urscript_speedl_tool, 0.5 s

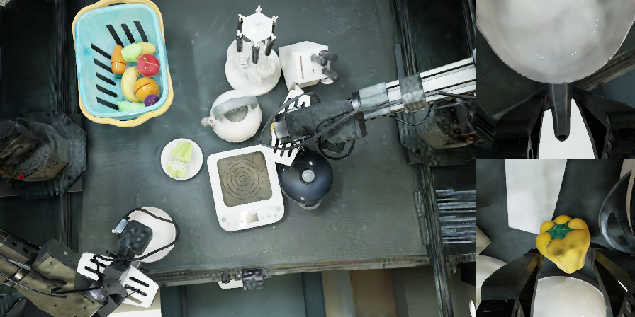R 103 708 158, 5 98 17, -27 18 -95, 44. L -225 674 -155, -1 100 2, 91 2 -40, 26. Camera 733, 0 99 12, 100 0 0

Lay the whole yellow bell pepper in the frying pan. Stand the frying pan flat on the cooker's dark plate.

speedl(in_tool([0.001, 0.000, 0.000, 0.00, 0.00, 0.00]), a=5) # right
rq_move(255) # right
speedl(in_tool([0.239, 0.178, -0.039, 0.00, -0.01, -0.01]), a=5) # left
rq_move(255) # left
